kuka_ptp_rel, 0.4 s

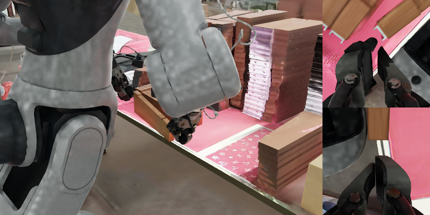R joints -107 -43 66 -122 -75 -36 47, 179 -146 26, 9 44 -89, 98 -20 0, 0. L joints 115 -71 -79 -123 83 -30 -57, 226 155 49, 30 -34 -89, -75 -66 0, 0. Camera -411 -757 478, 60 70 -39, 75 -66 0

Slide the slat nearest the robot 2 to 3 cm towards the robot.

R: PTP_REL {A1 1.56, A2 -1.57, A3 -1.71, A4 1.29, A5 -0.77, A6 -0.06, A7 2.35}
L: PTP_REL {A1 -1.12, A2 -0.63, A3 1.31, A4 1.57, A5 1.38, A6 0.62, A7 -0.86}
